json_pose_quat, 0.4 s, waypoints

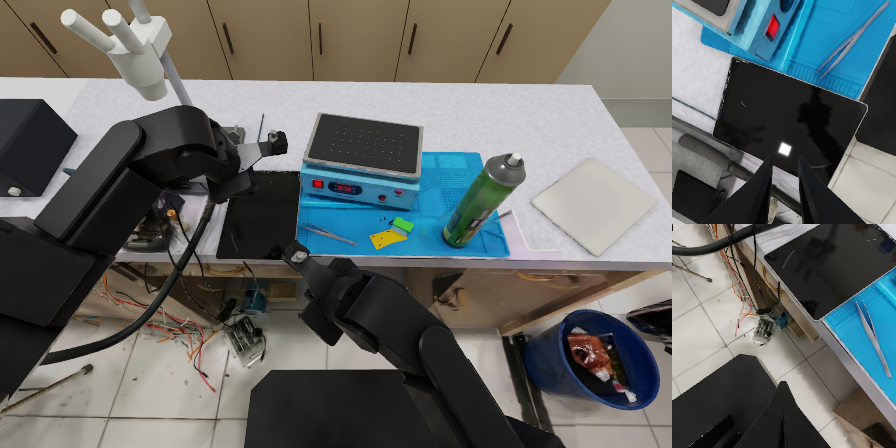R 364 63 123, 39 52 -77, 80 -60 0, 0. L 550 177 153, 27 -19 -94, -93 -32 -20, 20. Base. Camera 218 24 587, 50 0 -86, 0 -100 0
{"right": {"position": [0.364, 0.063, 0.123], "rotation": [0.152, -0.839, -0.423, -0.307], "gripper": 0.000}, "left": {"position": [0.550, 0.177, 0.153], "rotation": [0.003, -0.795, 0.583, -0.169], "gripper": 0.020}, "base": [0.000, 0.000, 0.000]}

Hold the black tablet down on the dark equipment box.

{"right": {"position": [0.365, 0.063, 0.123], "rotation": [0.152, -0.839, -0.424, -0.307]}, "left": {"position": [0.550, 0.176, 0.153], "rotation": [0.003, -0.794, 0.583, -0.170]}, "base": [0.019, 0.006, 0.000]}
